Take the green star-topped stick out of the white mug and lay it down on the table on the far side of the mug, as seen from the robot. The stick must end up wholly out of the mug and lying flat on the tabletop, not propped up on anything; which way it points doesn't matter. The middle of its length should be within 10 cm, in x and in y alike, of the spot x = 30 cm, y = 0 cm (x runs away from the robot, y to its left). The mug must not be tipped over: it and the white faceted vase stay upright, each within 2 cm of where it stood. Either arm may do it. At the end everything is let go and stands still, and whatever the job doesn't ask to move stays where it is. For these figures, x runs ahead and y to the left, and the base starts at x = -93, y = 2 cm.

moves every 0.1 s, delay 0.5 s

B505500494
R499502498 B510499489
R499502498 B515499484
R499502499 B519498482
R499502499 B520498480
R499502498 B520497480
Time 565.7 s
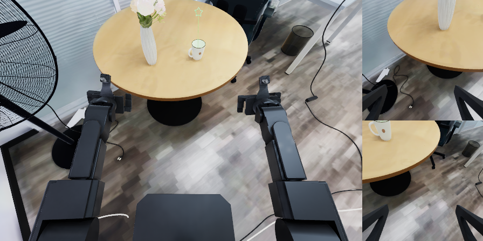C561 R573630351507555583599486501099e581607234 L435629351489552585599516503099e433606234

B520497480
B520497480
B520497480
B520497480
B520497480
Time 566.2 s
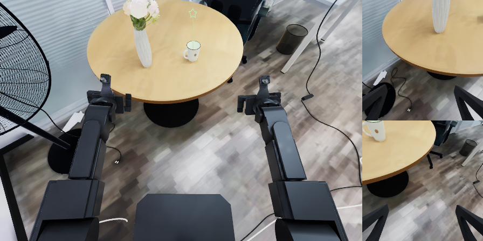C561 R573630351507555583599486501099e580607234 L435629351489552585599516503099e433606233

B520497481
B520498481
B520498481
B520498480
B520497480
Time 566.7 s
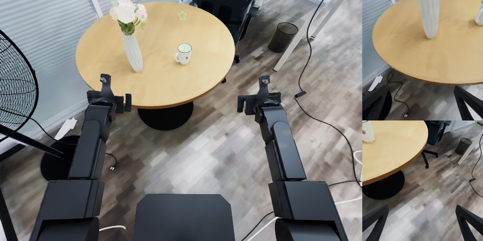C561 R573630351507555583599486501099e580607234 L435629351489552585599516503099e433606233

B520497480
B520497480
B521497480
B521497480
B521497480
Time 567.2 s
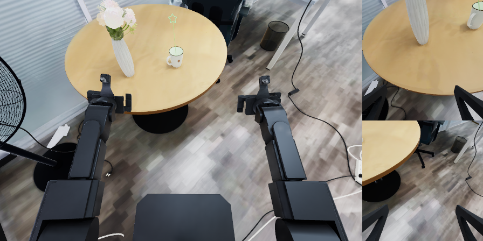C561 R573630351507555583599486501099e580607234 L435629351489552585599516503099e433606233

B520497480
B520497481
B520497480
B520498480
B520498480
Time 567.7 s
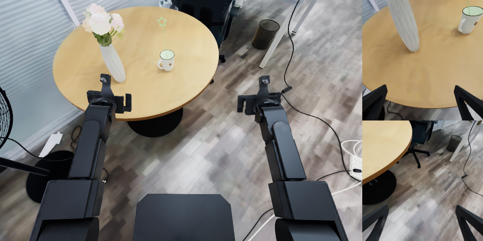C561 R573630351507555583599486501099e580607234 L435629351489552585599516503099e433606233

B520498480
B520497480
B521497481
B521497481
B521497480
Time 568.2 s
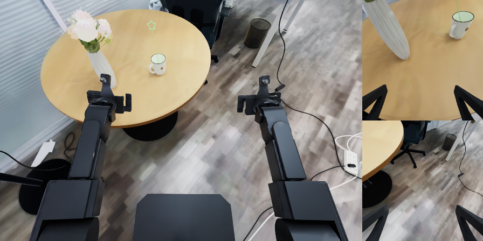C561 R573630351507555583599486501099e580607234 L435629351489552585599516503099e433606233

B521497480
B520498480
B520498480
B520498480
B520497480
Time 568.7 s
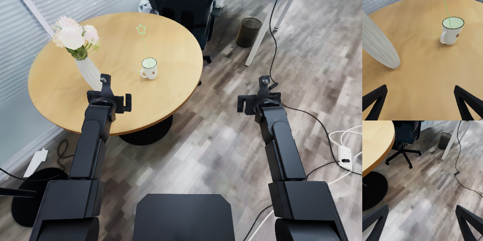C561 R573630351507555583599486501099e580607234 L435629351489552585599516503099e433606233

B520497480
B521497480
B521497480
B521498481
B521498481
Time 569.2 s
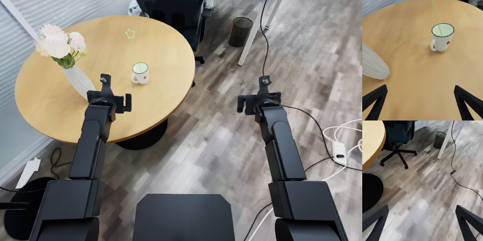C561 R573630351507555583599486501099e580607234 L435629351489552585599516503099e433606233

B520498480
B520498480
B520497480
B520497480
B521497480
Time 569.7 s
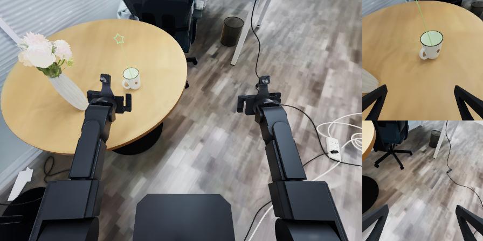C561 R573630351507555583599486501099e580607234 L435629351489552585599516503099e433606233

B521497480
B521498480
B521498481
B520498481
B520498480
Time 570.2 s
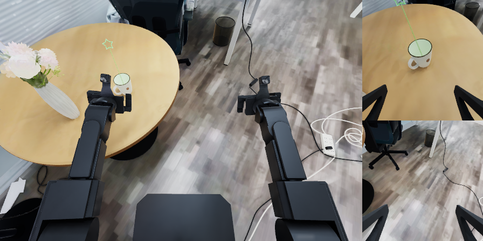C561 R573630351507555583599486501099e580607234 L435629351489552585599516503099e433606233

B520498480
B520497480
B521497480
B521497481
B521498480
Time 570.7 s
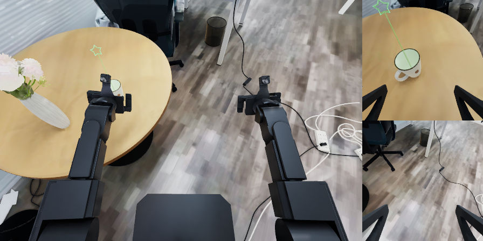C561 R573630351507555583599486501099e580607234 L435629351489552585599516503099e433606233

B521499486
B520501491
B520502495
B520503498
B520503499
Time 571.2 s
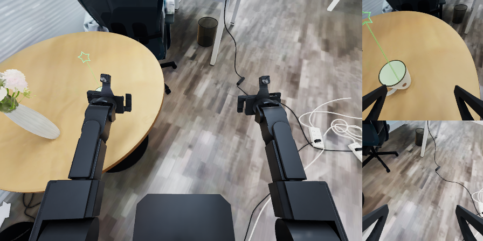C561 R573630351507555583599486501099e580607234 L435629351489552585599516503099e432606232

B520503499
B520503499
B520503499
B520503499
B520503499
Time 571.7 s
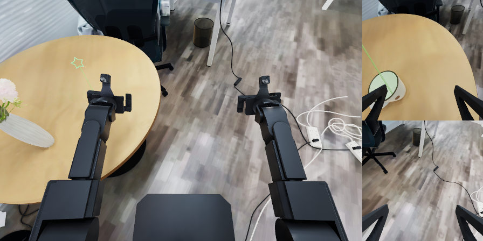C561 R573630351507555583599486501099e580607234 L435629351489552585599516503099e433606233

B520503499
B520503499
B520503499
B520503499
B520503499
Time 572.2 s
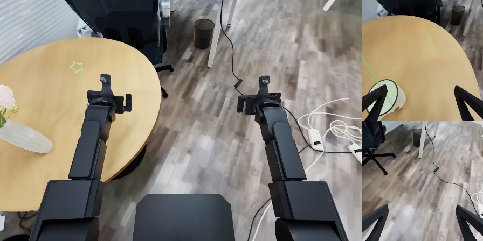C561 R573630351507555583599486501099e580607234 L435629351489552585599516503099e433606233

B520503499
B520503499
B520503499
B520503499
B520503499
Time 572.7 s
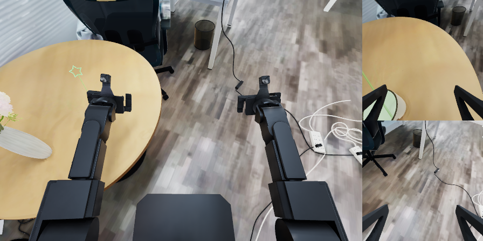C561 R573630351507555583599486501099e580607234 L435629351489552585599516503099e433606233

B520503499
B520503499
B520503499
B520503499
B520503499
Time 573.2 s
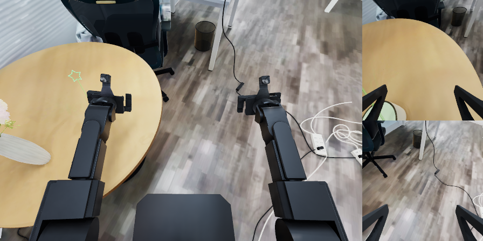C561 R573630351507555583599486501099e580607234 L435629351489552585599516503099e433606233

B520503499
B520503499
B520503499
B520503499
B520503499
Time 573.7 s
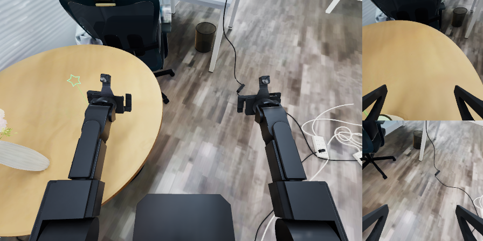C561 R573630351507555583599486501099e580607234 L435629351489552585599516503099e433606233

B520503499
B520503499
B520503499
B520503499
B520503499
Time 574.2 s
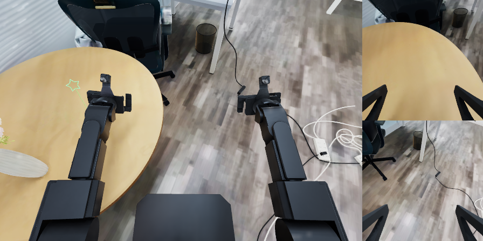C561 R573630351507555583599486501099e580607234 L435629351489552585599516503099e433606233

B520503499
B520503499
B520503499
B520503499
B519503499
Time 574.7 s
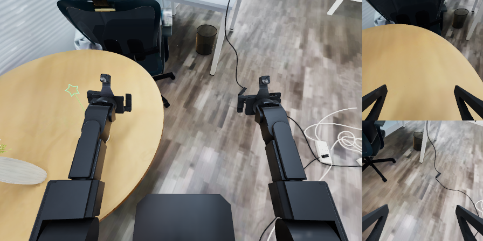C561 R573630351507555583599486501099e580607234 L435629351489552585599516503099e433606233

B519503499
B519503499
B520503499
B520503499
B520503499
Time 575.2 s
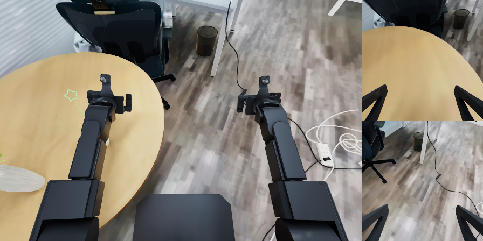C561 R573630351507555583599486501099e580607234 L435629351489552585599516503099e433606233

B520503499
B515502499
B510501499
B506500499
hold
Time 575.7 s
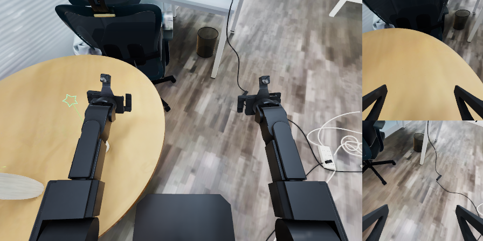C561 R573630351507555583599486501099e580607233 L435629351489552585599516503099e433606232

hold
hold
hold
L498496486500496498491
L495491471500492496491
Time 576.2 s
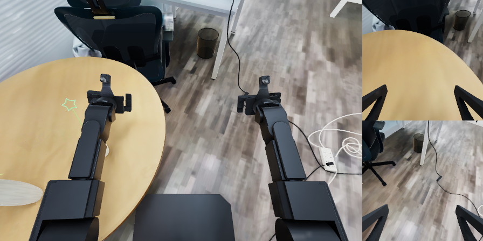C561 R573630351507555583599486501099e580607234 L435629351489552585599516503099e433606231

L498488468501492495500
L495489467502492495500
L491486468503491495500
L490488469502492495500
L489492469501492495500
L485492469502491495500
L486493471502492495500
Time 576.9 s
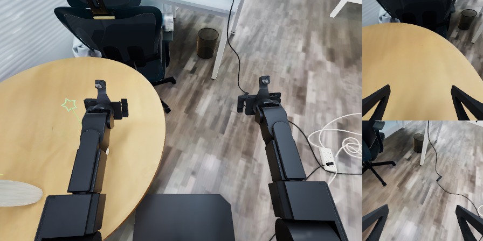C561 R573630351507555583599486501099e580607234 L433627340483554583598511514090e436607223

L482499472501491496500
L480500476501491496500
L480502477501492496500
L487500485501495498500
L488502490500495498500
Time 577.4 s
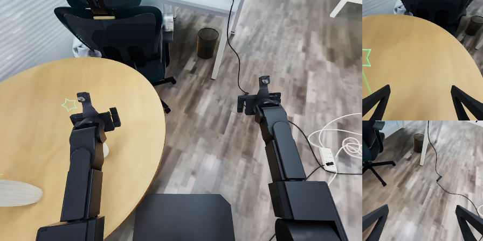C561 R573630351507555583599486501099e580607234 L426626324474555579596502529090e441607209

L488503494501495497500
L487505494501495498500
L489506494500496498500
L492508494499497498500
L492507495499497498500
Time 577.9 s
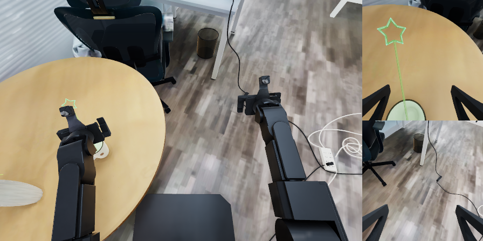C561 R573630351507555583599486501099e580607234 L419628316469556577592497539090e442606203

L492507495499497498500
L491506495500497499500
L492505495
L494505495499498499500
L496504496
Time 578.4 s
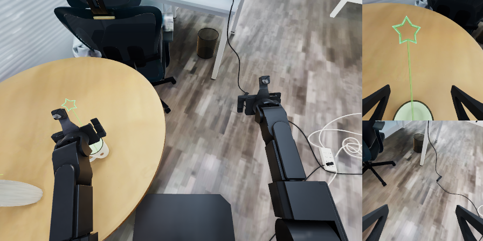C561 R573630351507555583599486501099e580607234 L415629315467556576590495543090e443606202

L497502497
L497502497
L497501497
L497501497
L499501498
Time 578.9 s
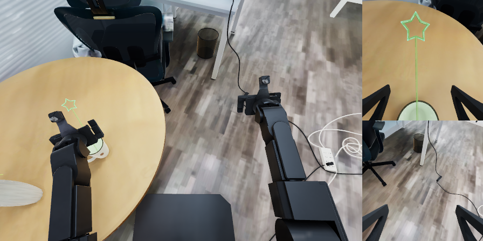C561 R573630351507555583599486501099e580607234 L413630314466556575589494545090e443606202

L500502498
hold
hold
hold
hold
L497505505500500499460
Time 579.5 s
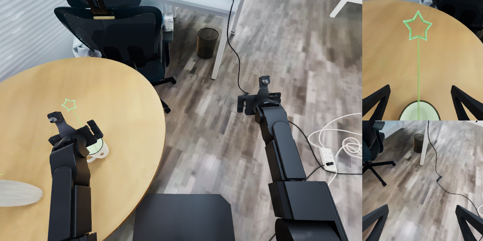C561 R573630351507555583599486501099e580607234 L412631314465557575589494546090e443606202

L495510508500500499460
L493510510500499500464
L494505513501500500485
L494501513
L493501510
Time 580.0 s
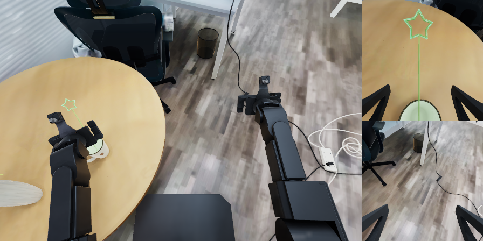C561 R573630351507555583599486501099e580607234 L412632313466557574588493546075e443606202

L494501509
L495500510
L494500510
L495498509
L495496508
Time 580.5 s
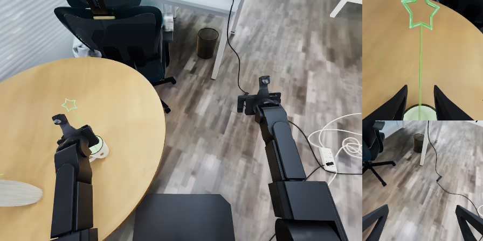C561 R573630351507555583599486501099e580607234 L410638315466559573588493547039e442606204

L497494507
L497493507
L497493506
L497493506
L497494505
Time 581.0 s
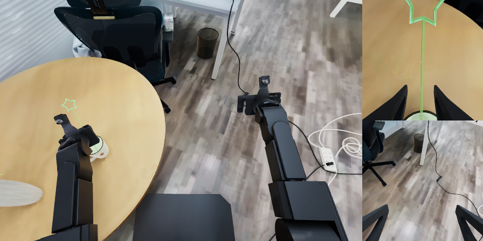C561 R573630351507555583599486501099e580607234 L410640317466559573588492547039e441607206

L499496503
L499498501
hold
hold
L500499500500499500462
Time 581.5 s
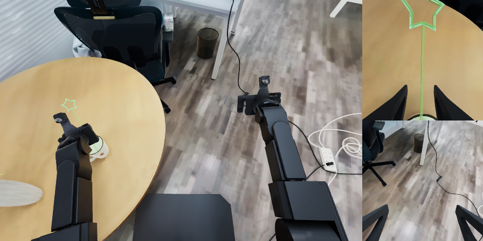C561 R573630351507555583599486501099e580607234 L409639318466558574588493547039e441607207

L500499500500499500462
L501499501500500500477
hold
hold
hold
L496492506
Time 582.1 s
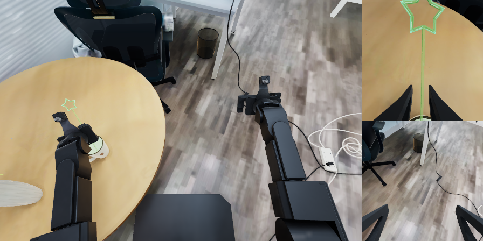C561 R573630351507555583599486501099e580607234 L409639318466558574588493547004e440607207

L492484512
L483475519498497498497
L474469522495494496497
L469471523494492495497
L466479521492492494497
L474490512493494496497
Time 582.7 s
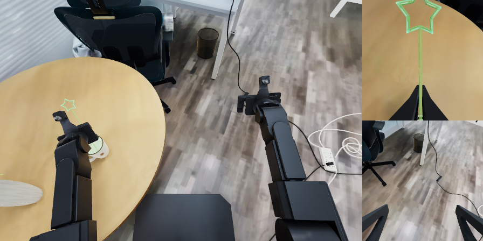C561 R573630351507555583599486501099e580607234 L408638320467560573588492547004e439607211

L472505508492493496497
L471518505489492493497
L474517503491494495497
L476518504491494495497
L479531500488492493497
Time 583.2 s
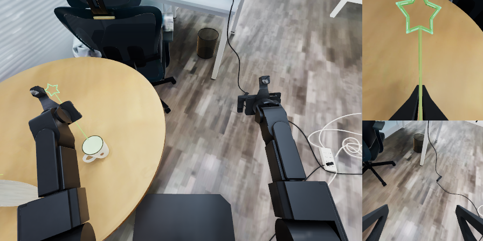C561 R573630351507555583599486501099e580607234 L395626330466571561581490558004e432606227

L483528500490493494497
L486529498490494494497
L487536496488492493497
L489531496490493494497
L493531497490494494497
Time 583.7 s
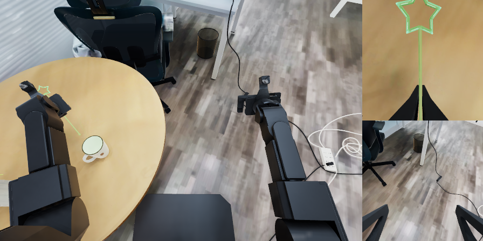C561 R573630351507555583599486501099e580607234 L384635333468584544572491569004e426603238

L494535494489493493497
L495532495489494493497
L496526495493496496497
L496523495496498498497
L499522493496498498497
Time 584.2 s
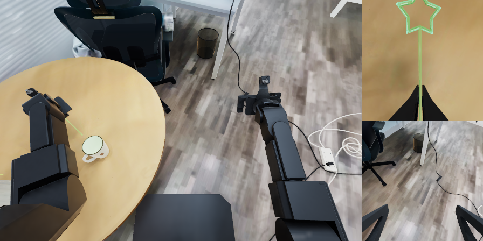C561 R573630351507555583599486501099e580607234 L380650333475593526562495578004e423599250

L499517494497498498497
L499513497
L498510497
L498510496498499499497
L499509497
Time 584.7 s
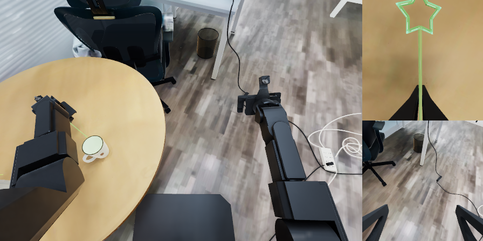C561 R573630351507555583599486501099e580607234 L378660332478596517558499582004e422596257

L499509497498499498497
L498508497
L497505496
L498503496
L499502497
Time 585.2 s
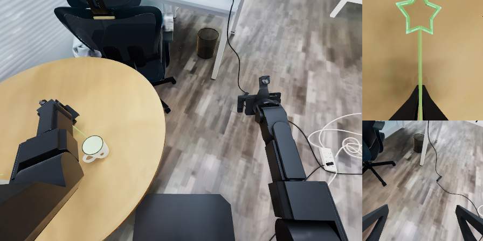C561 R573630351507555583599486501099e580607234 L379665332479597515557500582004e421595259

L499502497
L499502497
L499502497
L498502497
L498501498
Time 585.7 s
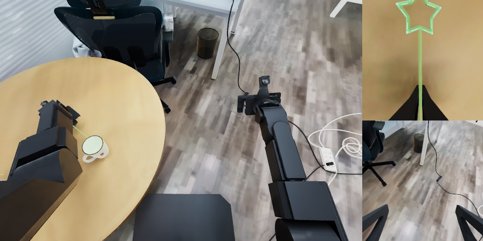C561 R573630351507555583599486501099e580607234 L378666332480597515557500582004e421594260

hold
hold
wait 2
L500500500500500500529
L501500500500500500529
L501500500500500500521
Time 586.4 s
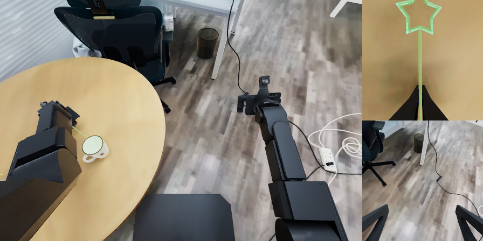C561 R573630351507555583599486501099e580607234 L378666332480597514556500583004e420594260

hold
hold
hold
hold
L501478499503500504500
L502455499506500509500
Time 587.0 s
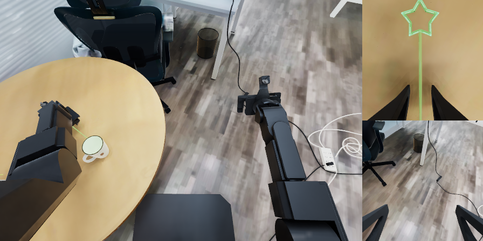C561 R573630351507555583599486501099e580607234 L378666332480597514556500583032e421595259

L503440499511502516500
L510437499513503517500
L509458502509503511500
L506481505504503504500
L504496503
L503498503
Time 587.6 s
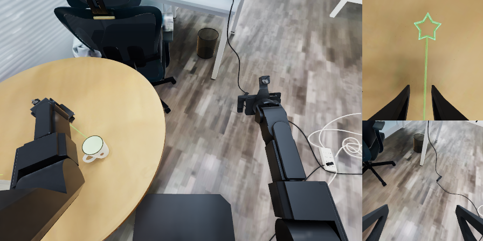C561 R573630351507555583599486501099e580607234 L377650329468592520554501584032e423598253

L503498503
L503498503
L502498502
L501498501
hold
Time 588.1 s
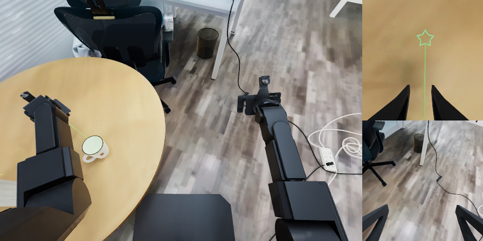C561 R573630351507555583599486501099e580607234 L378644328463589525556499583032e426602246

hold
hold
hold
hold
hold
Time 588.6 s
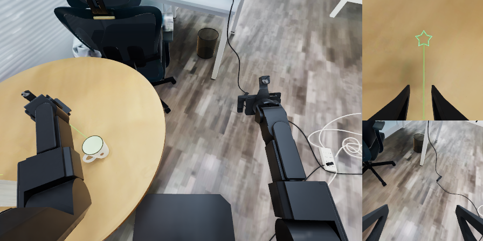C561 R573630351507555583599486501099e580607234 L379643329462589526556500583032e426602246

hold
hold
hold
hold
hold
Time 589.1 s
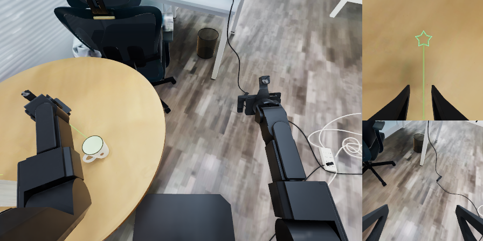C561 R573630351507555583599486501099e580607234 L379643329462589526556500583032e426602246

hold
hold
hold
hold
hold
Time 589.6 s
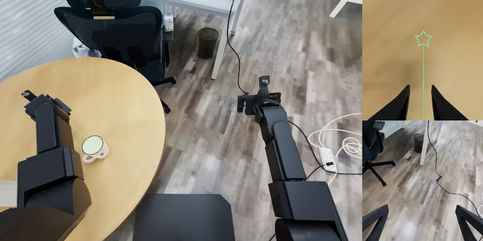C561 R573630351507555583599486501099e580607234 L379643329462589526556500583032e426602246

done
